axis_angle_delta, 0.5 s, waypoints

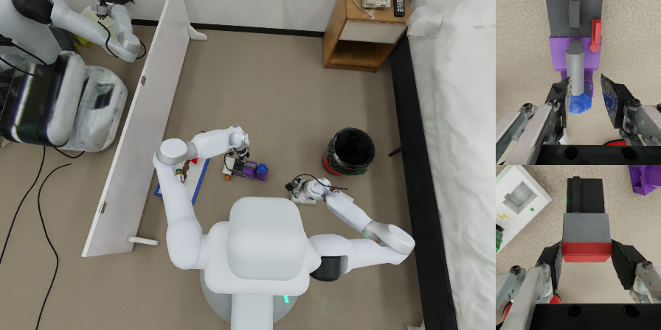R 383 -248 171, 35 14 -93, 61 72 34, 46. L 506 51 199, -3 -20 -98, 98 -20 1, 33. Camera 29 30 1491, 32 1 -95, 5 -100 0

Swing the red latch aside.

right position: -4.1 -2.2 -0.5; rotation: -0.58 -0.49 0.65 31.5; gripper: 0.1
left position: 1.4 3.4 -7.2; rotation: -0.91 0.37 0.19 4.7; gripper: 0.0
